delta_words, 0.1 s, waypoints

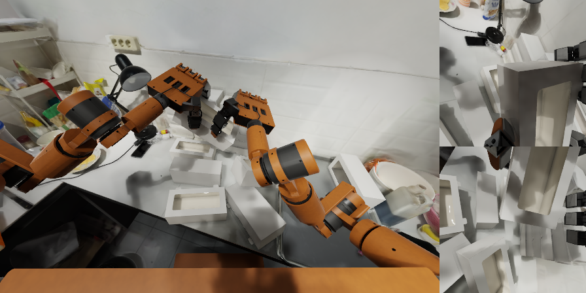R 20 356 462, -49 87 -5, -70 -42 -58, 114, tips -128 -29 148, -227 -162 110, -203 -194 107, -176 -220 93. L -107 326 504, -21 97 9, -35 -16 92, 96, tips -129 42 142, -197 162 116, -167 187 118, -136 209 108. Base. Head 0 45. Camera 708, 0 70 72, 100 0 0

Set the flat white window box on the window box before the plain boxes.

R right 20 up 40 near 17 tipleft 1 close 1t500500500i500500500m500500500r500500500 L down 1 near 1 close 1t501500500i499501500m499501500r499501500 B500500500 E500499
